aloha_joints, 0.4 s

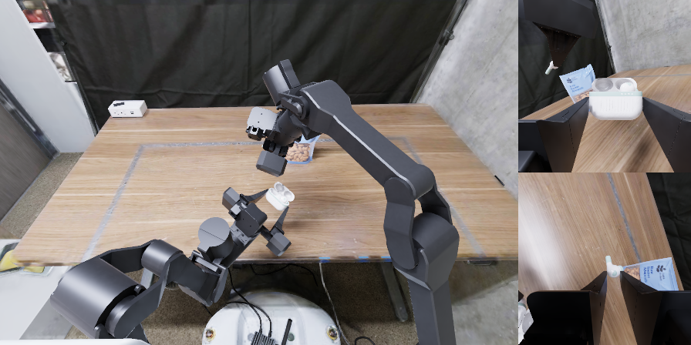R joints 30 124 132 -61 4 -45, 476 16 219, 54 24 -80, 82 -34 45, 14. L joints -28 103 23 82 14 15, 349 17 144, 74 -67 5, -63 -72 -28, 56. Camera -15 51 631, 69 0 -73, -1 -100 -1
[-0.488, 1.793, 0.408, 1.435, 0.241, 0.268, 0.65, 0.532, 2.167, 2.300, -1.067, 0.066, -0.782, 0.16]

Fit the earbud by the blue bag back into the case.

[-0.488, 1.793, 0.408, 1.435, 0.241, 0.268, 0.19, 0.578, 2.057, 2.206, -1.259, 0.081, -1.223, 0.11]
